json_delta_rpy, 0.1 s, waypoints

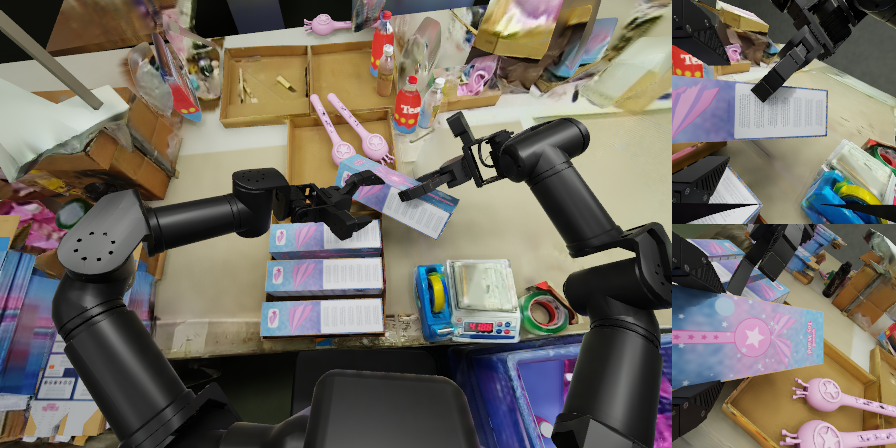R 540 -91 175, -7 77 -63, 66 -43 -61, 95. L 508 -26 198, 39 -76 -52, -56 25 -79, 108. Camera 162 18 909, 36 9 -93, 4 -100 -8

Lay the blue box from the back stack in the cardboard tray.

{"right": {"rotation": {"roll": 0.0, "pitch": -0.1, "yaw": -0.1}, "grip": 0.60}, "left": {"position": {"x": 10.7, "y": -14.5, "z": -10.0}, "rotation": {"roll": -0.1, "pitch": 0.0, "yaw": 0.0}}}
